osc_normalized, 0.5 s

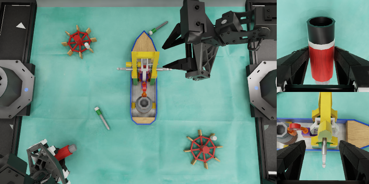R 50 -69 220, -1 70 -72, 100 1 0, 44. L -221 264 42, 24 13 -96, 85 44 28, 32. Camera -133 2 687, 19 1 -98, 1 -100 -1

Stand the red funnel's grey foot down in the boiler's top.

[0.181, 0.029, 0.250, -0.203, -0.068, 0.148, -0.37, 0.040, -0.065, 0.041, -0.068, 0.152, 0.230, 0.45]
